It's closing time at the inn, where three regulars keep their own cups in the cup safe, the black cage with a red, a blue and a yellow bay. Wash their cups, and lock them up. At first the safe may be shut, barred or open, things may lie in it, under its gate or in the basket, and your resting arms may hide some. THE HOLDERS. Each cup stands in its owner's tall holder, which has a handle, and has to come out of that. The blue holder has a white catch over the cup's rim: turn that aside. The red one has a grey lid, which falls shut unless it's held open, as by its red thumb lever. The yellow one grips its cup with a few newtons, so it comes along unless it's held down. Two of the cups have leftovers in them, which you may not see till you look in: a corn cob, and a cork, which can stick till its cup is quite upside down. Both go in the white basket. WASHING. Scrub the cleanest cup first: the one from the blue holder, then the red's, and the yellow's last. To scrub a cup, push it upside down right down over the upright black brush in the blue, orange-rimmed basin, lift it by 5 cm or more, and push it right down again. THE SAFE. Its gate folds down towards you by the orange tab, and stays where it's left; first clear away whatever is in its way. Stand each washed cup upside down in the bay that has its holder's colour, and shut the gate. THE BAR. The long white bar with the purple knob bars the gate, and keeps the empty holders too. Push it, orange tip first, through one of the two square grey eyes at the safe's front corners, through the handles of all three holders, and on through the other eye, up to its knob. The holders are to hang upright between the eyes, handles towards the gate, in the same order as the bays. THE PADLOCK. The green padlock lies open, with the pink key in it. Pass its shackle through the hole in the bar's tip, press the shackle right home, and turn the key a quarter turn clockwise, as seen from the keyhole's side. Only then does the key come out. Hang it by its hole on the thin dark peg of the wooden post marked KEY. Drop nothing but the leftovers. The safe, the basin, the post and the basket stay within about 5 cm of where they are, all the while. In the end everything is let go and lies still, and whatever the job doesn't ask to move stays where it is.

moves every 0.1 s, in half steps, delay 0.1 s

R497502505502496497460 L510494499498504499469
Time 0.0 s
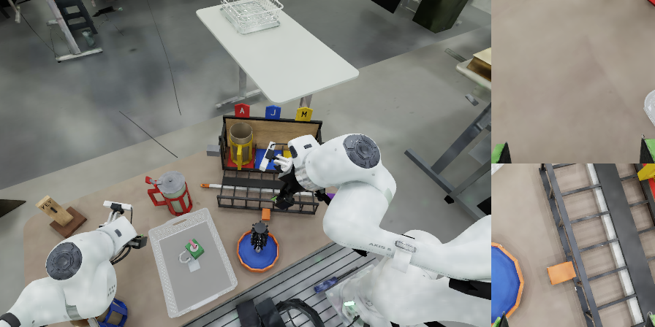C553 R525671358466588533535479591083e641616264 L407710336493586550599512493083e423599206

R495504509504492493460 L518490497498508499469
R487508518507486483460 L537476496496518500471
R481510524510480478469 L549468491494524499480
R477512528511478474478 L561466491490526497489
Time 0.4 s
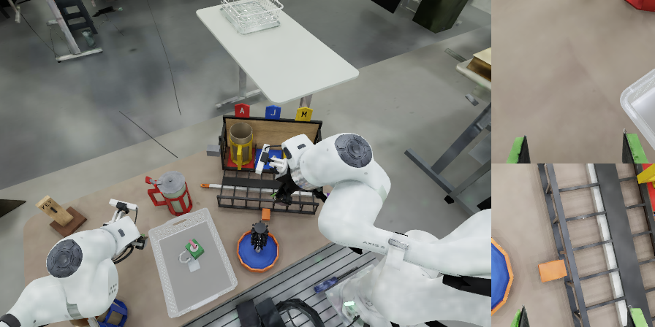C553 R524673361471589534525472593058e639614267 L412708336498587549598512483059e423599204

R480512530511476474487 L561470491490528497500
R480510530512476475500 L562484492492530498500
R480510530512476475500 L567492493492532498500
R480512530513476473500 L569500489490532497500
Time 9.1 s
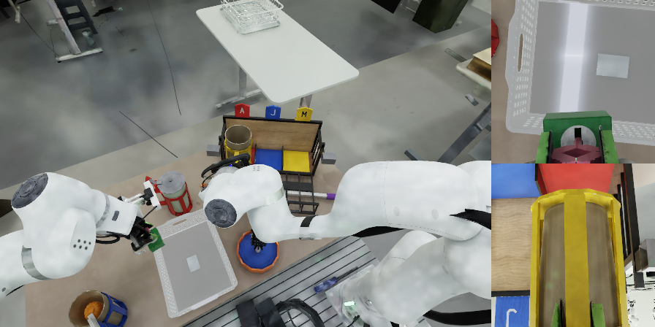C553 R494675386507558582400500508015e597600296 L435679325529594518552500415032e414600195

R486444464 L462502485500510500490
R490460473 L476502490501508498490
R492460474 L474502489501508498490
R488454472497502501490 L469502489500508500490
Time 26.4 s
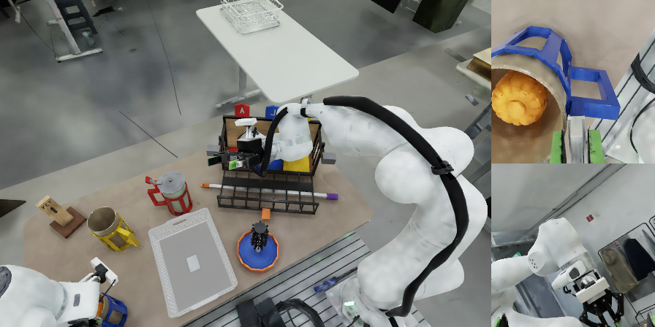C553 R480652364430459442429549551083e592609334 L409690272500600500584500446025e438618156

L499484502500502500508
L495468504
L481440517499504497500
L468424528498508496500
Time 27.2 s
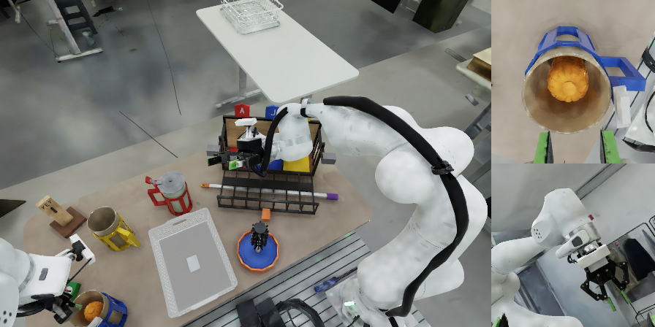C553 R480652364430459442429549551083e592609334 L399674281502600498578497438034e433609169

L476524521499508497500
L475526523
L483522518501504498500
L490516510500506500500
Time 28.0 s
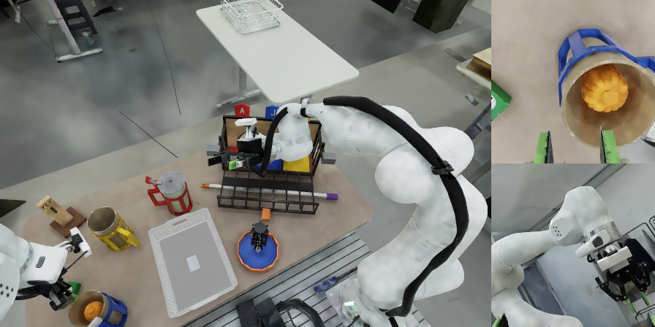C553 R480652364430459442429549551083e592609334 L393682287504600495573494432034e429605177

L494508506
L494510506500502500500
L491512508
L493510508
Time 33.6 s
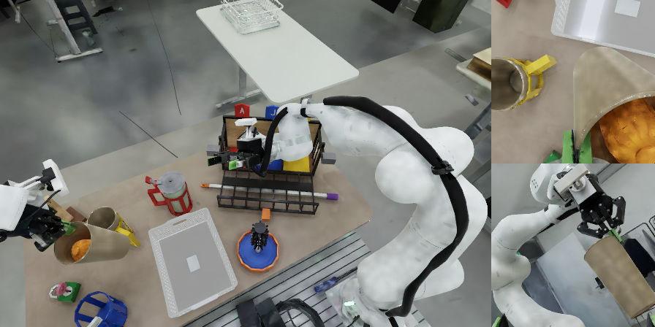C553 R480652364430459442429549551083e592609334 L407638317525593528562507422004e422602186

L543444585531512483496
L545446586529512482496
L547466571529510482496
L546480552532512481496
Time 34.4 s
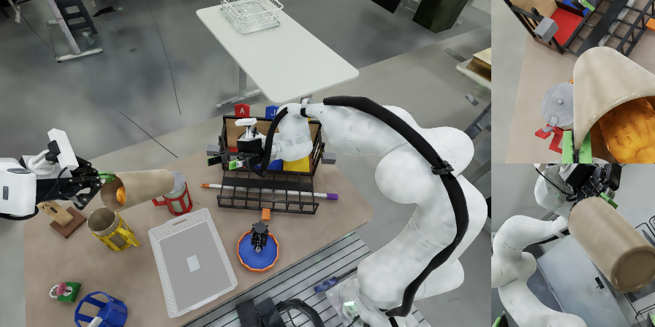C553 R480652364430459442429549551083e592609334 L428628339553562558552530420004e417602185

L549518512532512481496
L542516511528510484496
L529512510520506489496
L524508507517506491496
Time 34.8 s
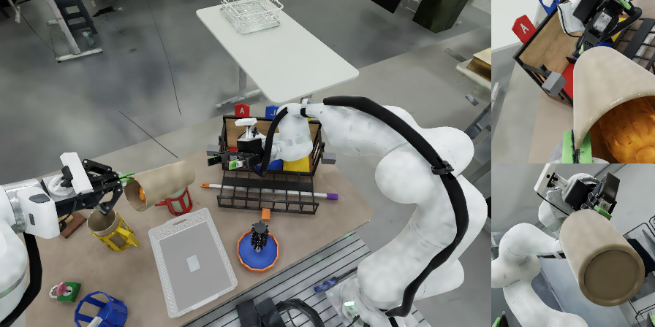C553 R480652364430459442429549551083e592609334 L437631341563545563550538423004e412604182

L519506507514506492496
L518508506513504494496
L516508505510502494496
L514504504508502493496
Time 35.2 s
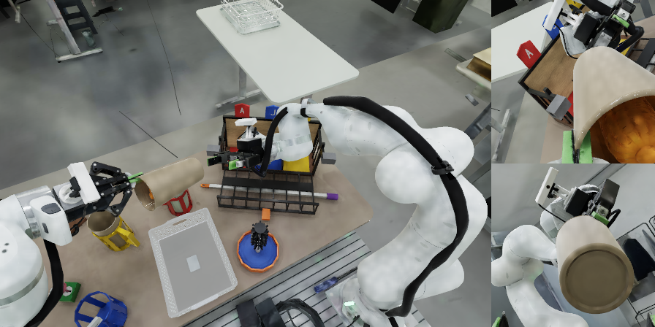C553 R480652364430459442429549551083e592609334 L441632342568535565550544425004e409604183

L508504502506502497496
L507504504506502497496
L510504503507502495496
L511506504507502495496
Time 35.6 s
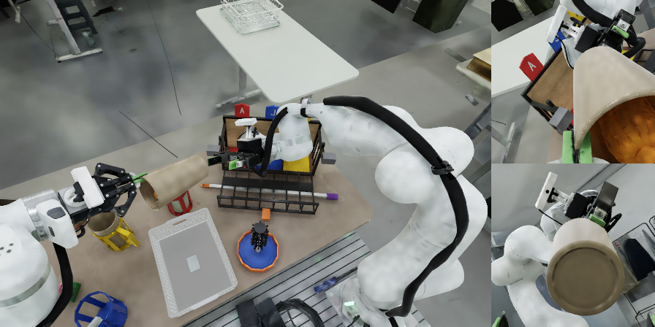C553 R480652364430459442429549551083e592609334 L443633342570530565549546426004e408604183

L505506503
hold
hold
hold
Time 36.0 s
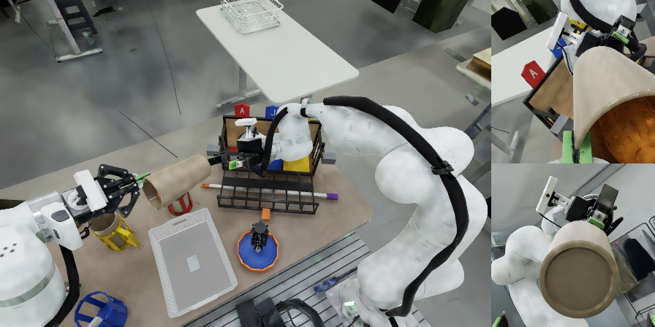C553 R480652364430459442429549551083e592609334 L444633342570528565550547427004e407604183

hold
hold
R491496495
R485492489
R468484479503498499500
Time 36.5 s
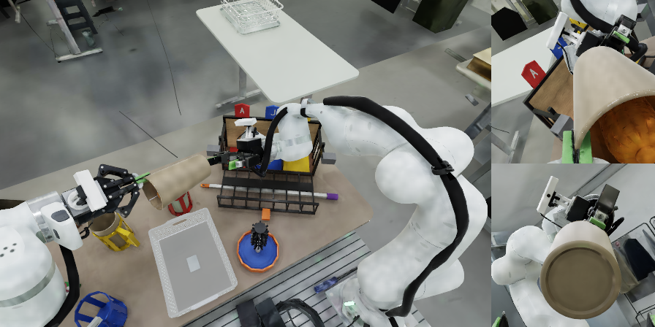C553 R479651364430458442429549551083e592609333 L444633343570528565550547427004e406604183

R460478474
R471484483
R478488487500498500500
R481490489
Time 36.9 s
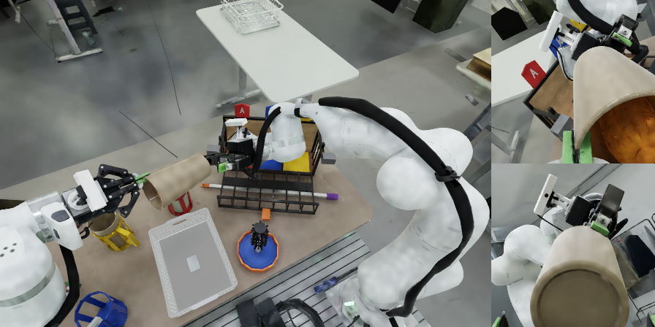C553 R473647359431460440428548551083e590608331 L444633343570528565550547427004e406604183

R474486485
R478490487
R490494494
R493496496
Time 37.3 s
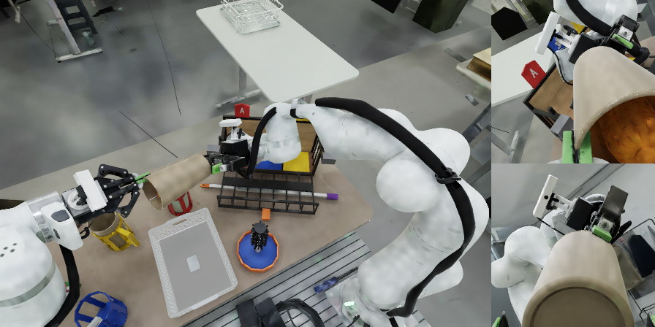C553 R469645356431459440428548550083e590608330 L444633343570528565550547427004e406604183

R490496494
R486494492
R486494492
R490494494
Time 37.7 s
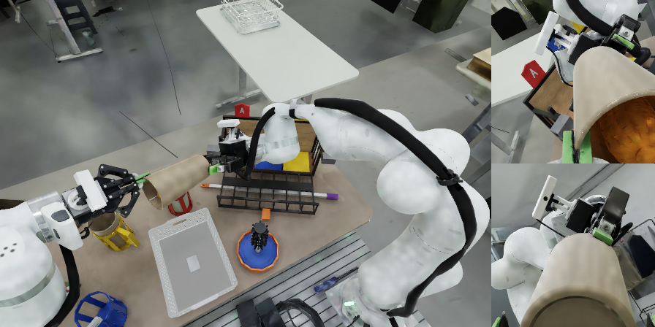C553 R467644355431459440428548550083e589608329 L444633343570528565550547427004e406604183

R493496496
R492498498
R494500499500500500460
R496500500500500500460
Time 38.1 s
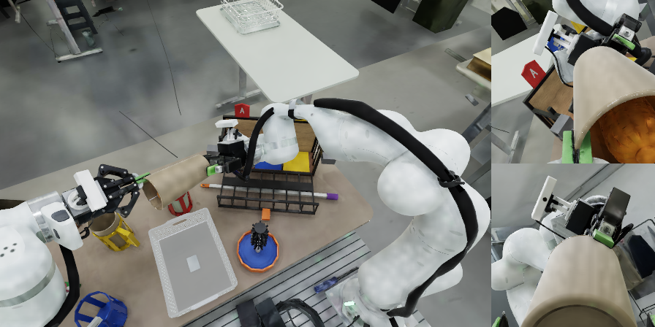C553 R466644354431459440428548550082e589607329 L444633343570528565550547427004e406604183

R497498501500500500460
R497500501500500500460
R497498501500500500460
R497498501500500500460
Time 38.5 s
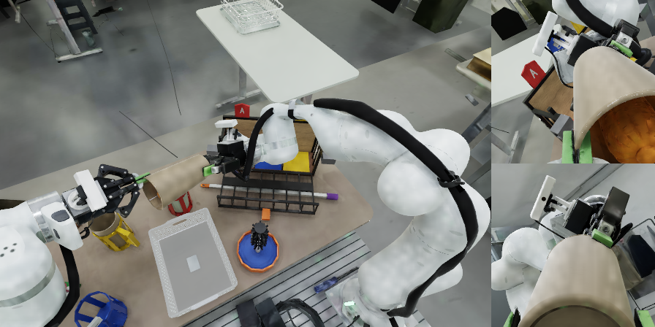C553 R466644354431460440428548550070e589607329 L444633343570528565550547427004e406604183

R497498501500500500460
hold
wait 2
L503502499500500500526
L501502498500500500526
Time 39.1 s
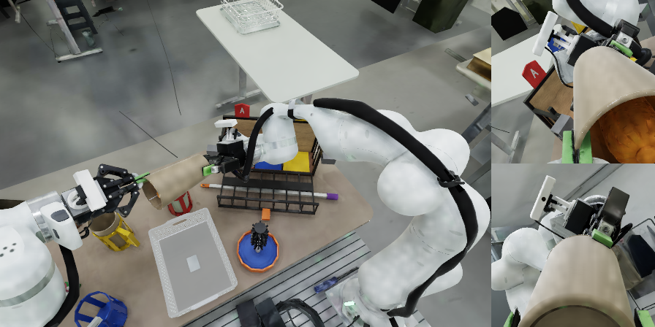C553 R466644354431460440428548550070e589607329 L444633343570528566550547427005e406604183

L501500498500500500525
L498496499500500500516
R503502502 L492494493500500500507
L486494485
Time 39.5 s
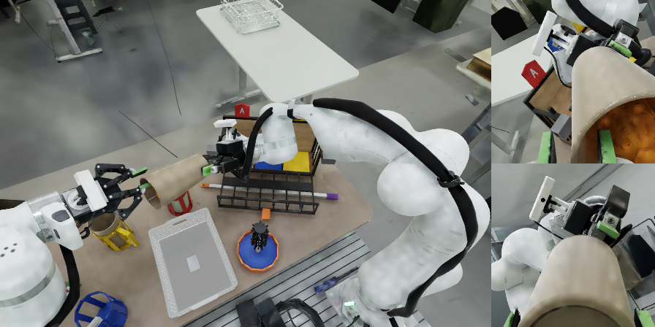C553 R466643354431460440428548550070e589607329 L444633343570528566550547427030e406604183

L469488470
L459486460
R505508499 L452484451
R510518499 L453482450
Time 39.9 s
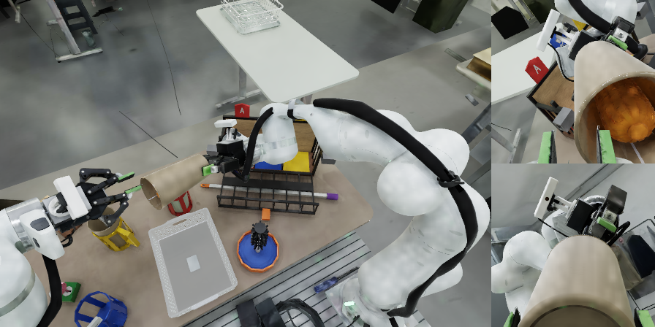C553 R466644354431460440428548550070e589608329 L436630335570528566550547427030e406607176

R509516501 L470490469
R515530502501500498490 L469488470
R521544500505500496490 L463484464
R518536501 L466482466
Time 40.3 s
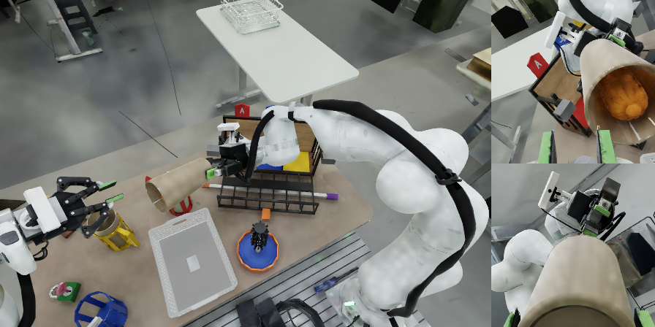C553 R468649354431461439429549550070e589608330 L430628330570528566550547427030e406609170

R518538501 L480492475
R522550499504500498490 L490504490
R531568499 L490500494
R533564503504500498490 L494498494
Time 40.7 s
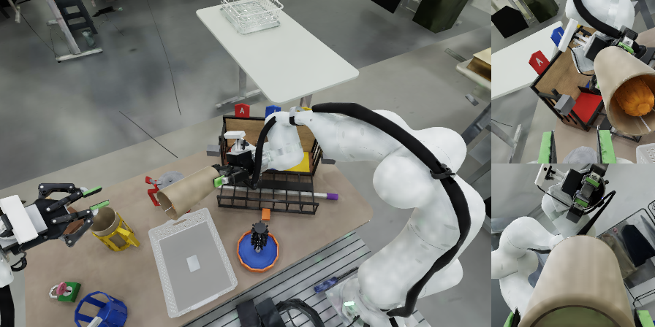C553 R473659354430463439430549552070e590609333 L425626325570528566550547427030e406612166

R531560499504498498490
R530562501505500496490
R530562501
R530564501504500498490
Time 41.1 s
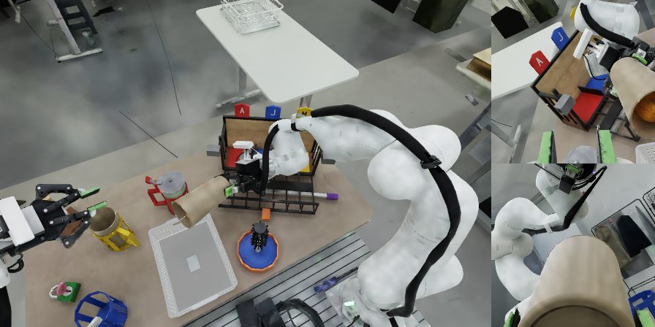C553 R479672354429467438431550553070e590612338 L425626325570528566550547427030e406612166

R528562500505500496490
R528562500505500496490
R523546497509500492490
R518534497513500489490
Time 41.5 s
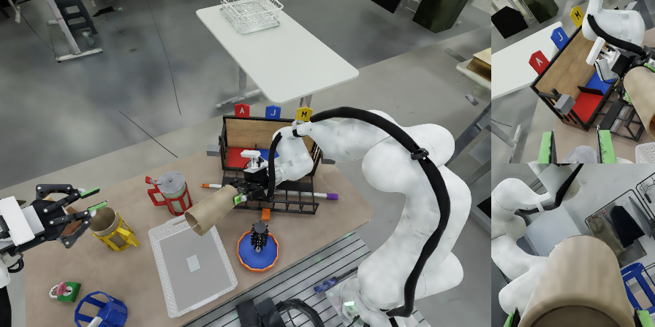C553 R485685355428471438433550554070e590614342 L425626325570528566550547427030e406612166

R506508494521500480490
R501494491525502473490
R494484490529502470490
R497484489528502472490
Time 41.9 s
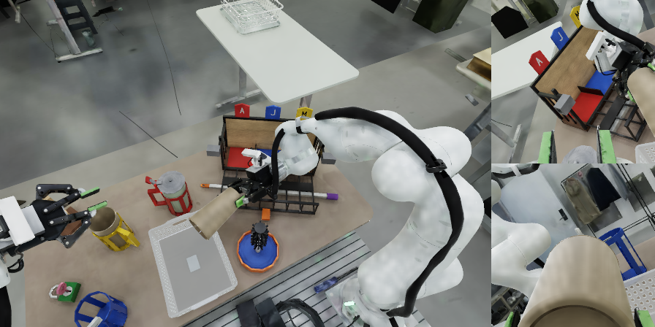C553 R486686354424496435442550564070e592608330 L425626325570528565550547427030e406612166

R498490492526502471490
R497490494526502471490
R489484487528502472490
R485482482528502472490
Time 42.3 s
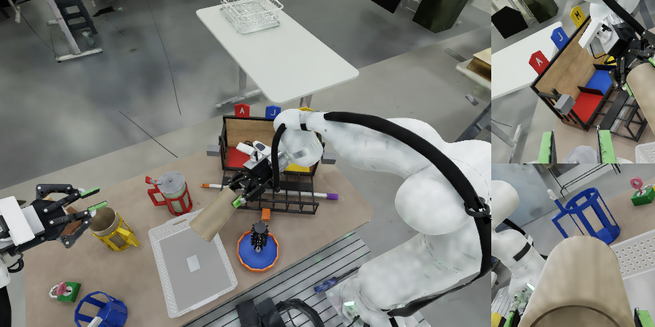C553 R485683352425524438453547575070e595602313 L425626325570528565550547427030e406612166

R480482475526502471490
R477480473526502471490
R470478471528502472490
R472478472528504472490
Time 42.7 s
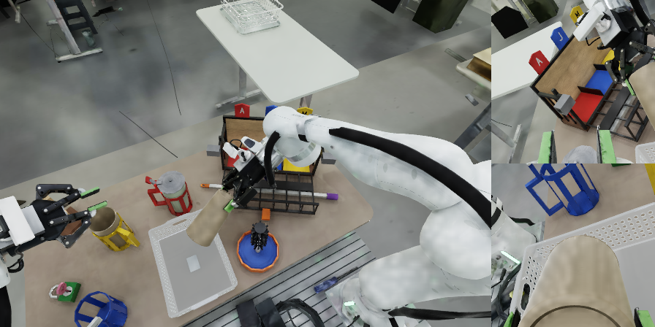C553 R481679346433550446463540584070e597600298 L425626325570528565550547427030e406612166

R472478472528504472490
R472476472528502472490
R470476471528502472490
R469478470528502472490
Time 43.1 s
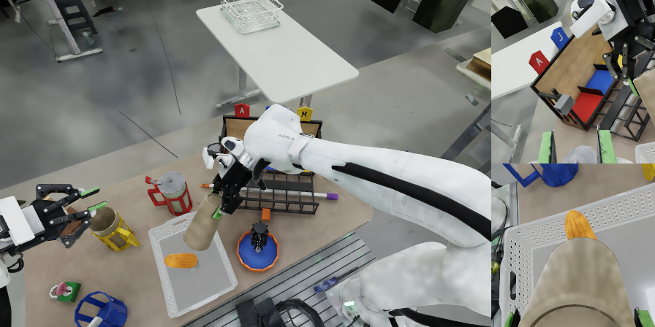C553 R475674340445573459471529591070e598601288 L425626325570528565550547427030e406612166

R465482468528504472490
R462480466528504472490
R463482469528502472490
R467484474523502476490
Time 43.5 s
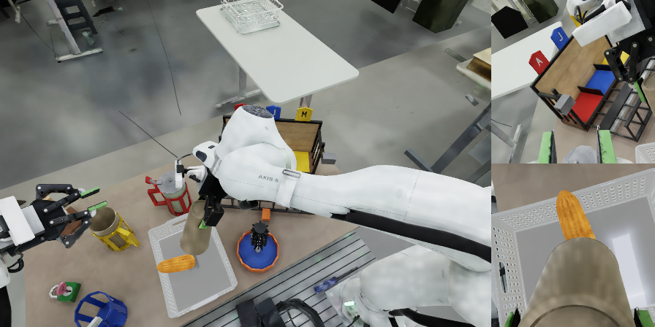C553 R469671333458587475477516596070e597601285 L425626325570528565550547427030e406612166

R475488483515502483490
R481490489513502486490
R483490490513502486490
R481490484512500488490
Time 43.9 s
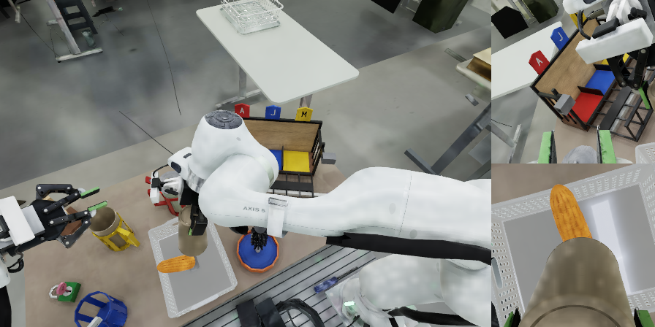C553 R464669328470594486479508598070e593601288 L425626325570528565550547427030e406612166

R485492489508500491490
R489494496506500494490
R492494498505500496490
R492494493505500496490
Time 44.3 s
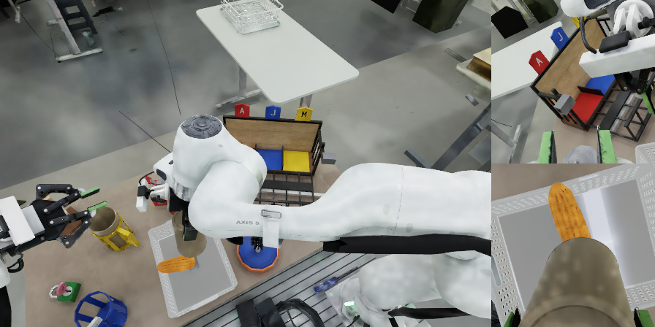C553 R462667326476597492480503598070e590601292 L425626325570528565550547427030e406612166

R490494490507500495490
R487494490508502493490
R493494496505502496490
R496496500
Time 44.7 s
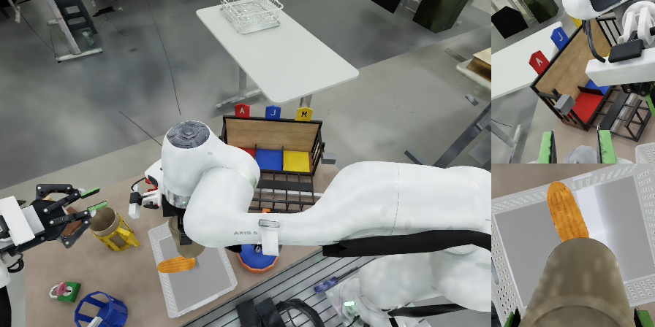C553 R460667324480598496481500598070e589602294 L425626325570528565550547427030e406612166

R498498503
hold
hold
R504486500
R512472500500502500490
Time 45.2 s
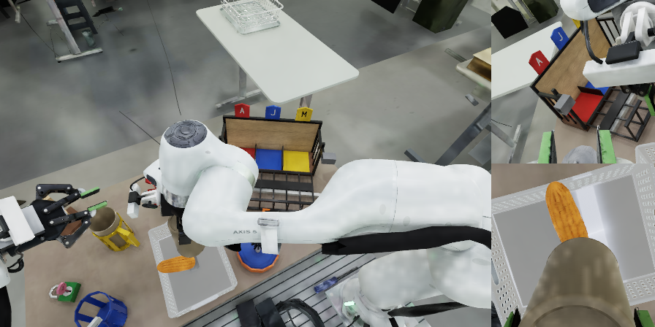C553 R460666325480598496481500598070e589602294 L425626325570528565550547427030e406612166

R544450505500512500490
R566438506500520500490
R587434509502524501490
R593442508500524500490
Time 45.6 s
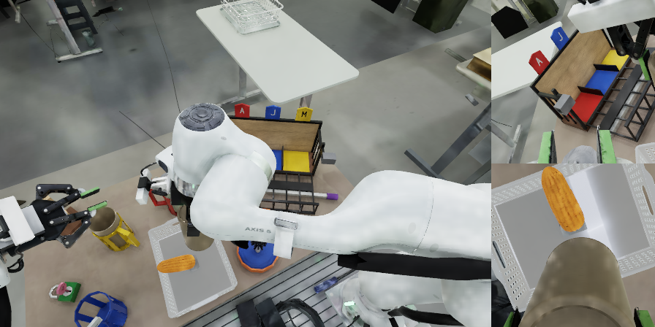C553 R470655326480598499492500600070e594602283 L425626325570528565550547427030e406612166

R585462513499524502490
R571472509499520502490
R553486505500514500490
R555492504500516500490
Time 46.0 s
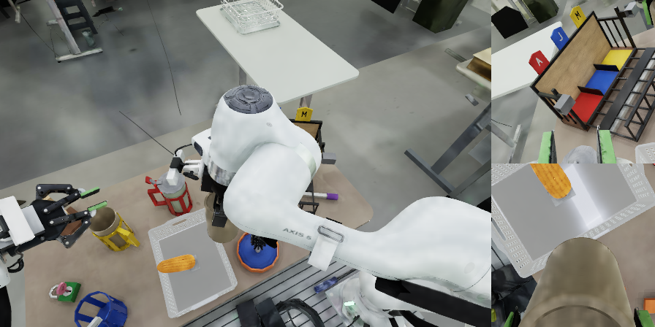C553 R488647329480598502509499600070e603606268 L425626325570528565550547427030e406612166

R565498508499520502490
R545502503499512502490
R542502499500510500490
R552504507500516500490
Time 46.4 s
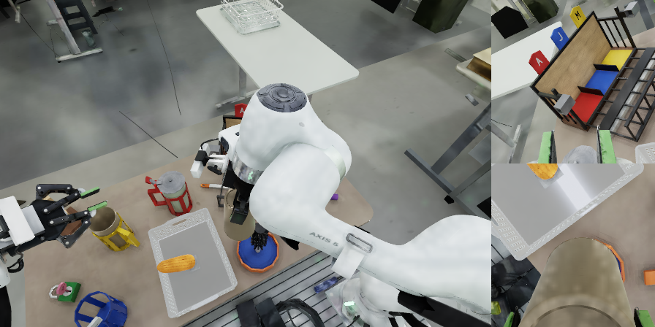C553 R497647329480598504519500598070e608609260 L425626325570528565550547427030e406612166

R571506513500520500490
R567510504502518501490
R541532501500512500490
R526546503500506500490
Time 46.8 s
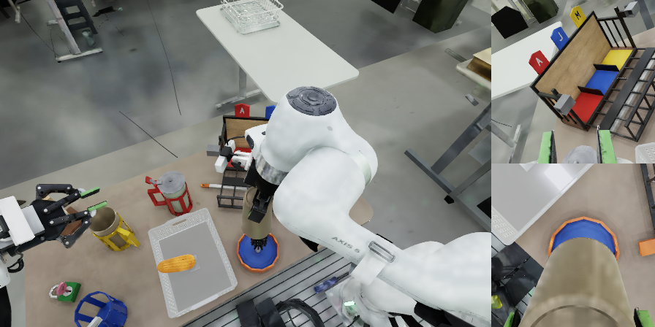C553 R510649331481598507532500595070e612613254 L425626325570528565550547427030e406612166

R508562502
R501566503
R498572499
R497570501
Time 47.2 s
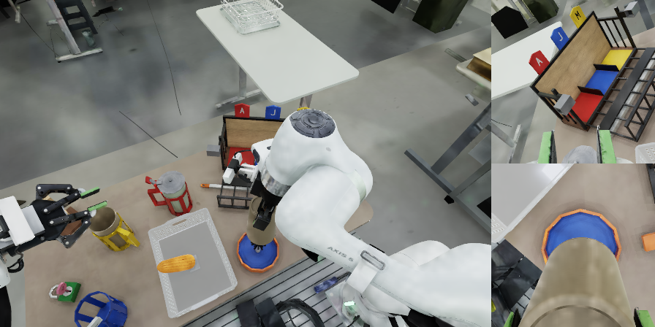C553 R511663331482598506532500595070e614615251 L425626325570528565550547427030e406612166

R499568502
R499568502
R500566500
R498558499
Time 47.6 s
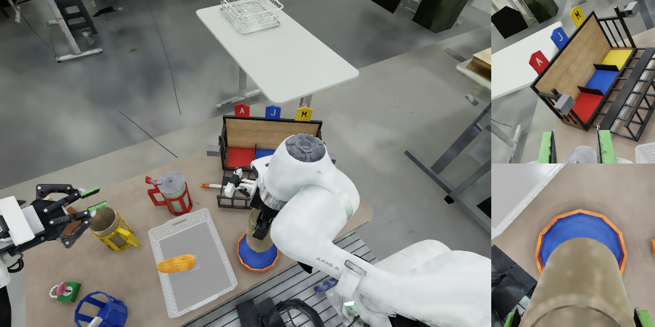C553 R512678332482598506532500595070e615616250 L425626325570528565550547427030e406612166

R499540502
R499532502
R497528501
R498528499
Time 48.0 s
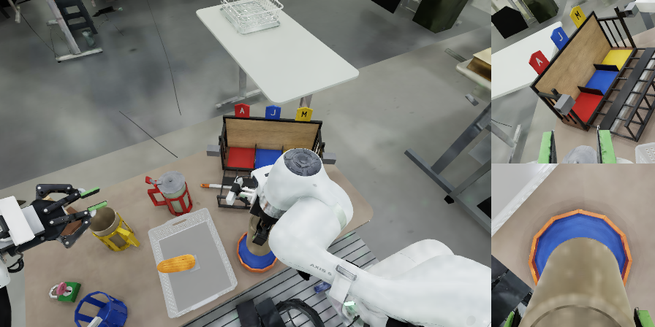C553 R512685332481598506533500595070e615616250 L425626325570528565550547427030e406612166

R497522501
R499516502
R497512501
R497512501
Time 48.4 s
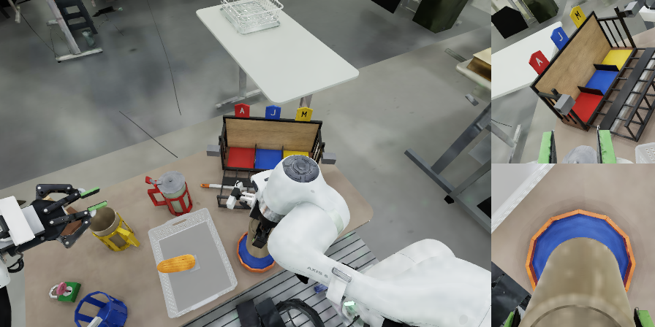C553 R512689332481598506533500595070e615616250 L425626325570528565550547427030e406612166

R497514501
R499516502
R499512502
R498506499
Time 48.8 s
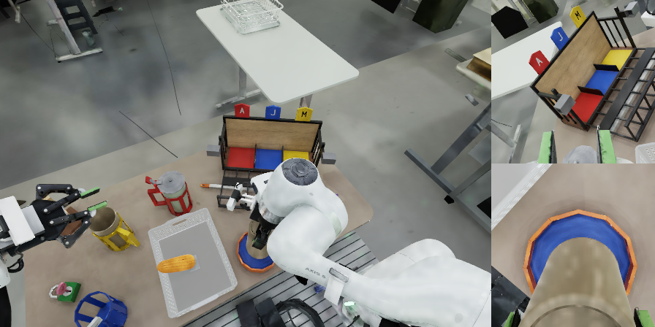C553 R512691332481598506533500595070e615616250 L425626325570528565550547427030e406612166

R498504499
R498504499
R500504500
R500504500
R500504500
R500504500
hold
R500488500
R500472500
R500438500
R504414500
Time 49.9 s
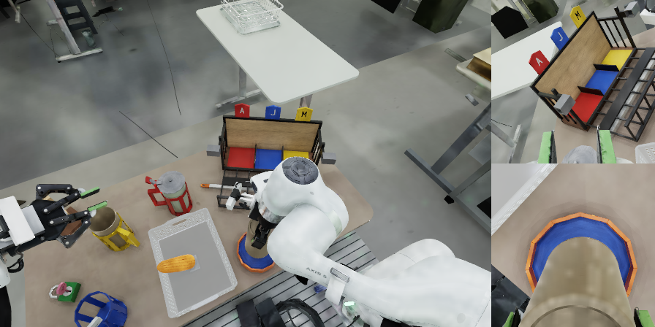C553 R511688332481598507532500595070e615616250 L425626325570528565550547427030e406612166

R504426500
R503450502
R502490504
R503510502
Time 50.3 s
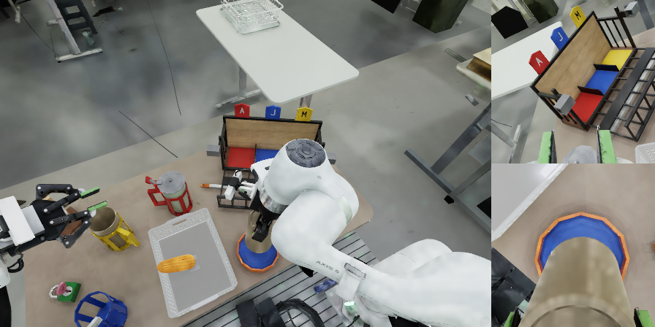C553 R511676331481598507532500595070e616616250 L425626325570528565550547427030e406612166

R503536502
R499544502
R497534501
R497524501
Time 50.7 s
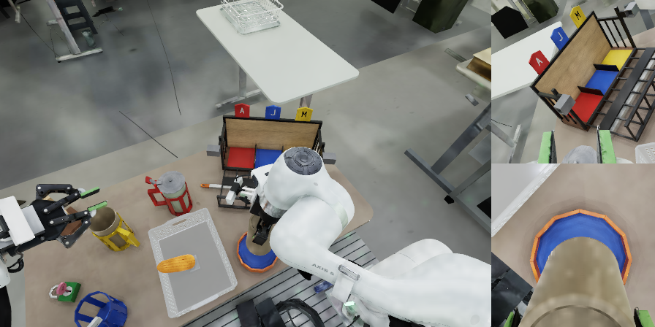C553 R512684332481598507533500595070e616616250 L425626325570528565550547427030e406612166

R499520502
R499524502
R499518502
R497512501
